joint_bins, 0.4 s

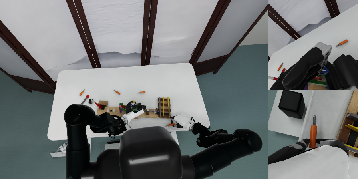R joints 59 -67 -33 108 -88 -33 -4, 280 -272 41, -12 48 -87, 97 25 1, 12, tips -18 144 184, -14 176 188, -25 143 149, -46 148 144, -68 151 138. L joints -124 3 45 -117 145 -26 32, 397 -8 211, 89 15 -43, -10 -85 -52, 15, tips 45 122 189, 45 179 195, 49 130 149, 69 135 140, 89 138 130. Camera -7 12 1143, 47 -3 -88, -7 -100 0

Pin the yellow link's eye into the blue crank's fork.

128 128 128 128 128 128 128 0 128 128 128 128 128 128 128 128 128 128 128 128 128 128 128 134 124 128 130 128 124 131 0 128 128 128 128 128 128 128 128 128 128 128 128 128 128 128
